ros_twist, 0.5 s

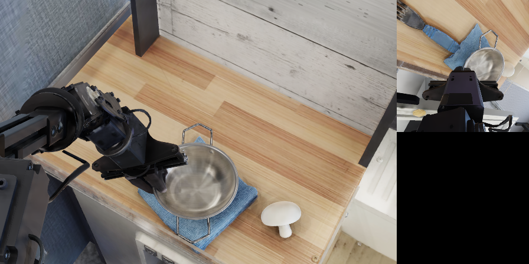R 223 47 54, 18 -31 -93, 50 -79 36, 6. Camera 14 -140 616, 44 27 -86, 53 -85 0

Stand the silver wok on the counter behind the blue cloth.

twist: {linear: {x: 0.013, y: -0.001, z: 0.007}, angular: {x: 0.00, y: 0.01, z: 0.01}}
gripper: {position: 0.000}
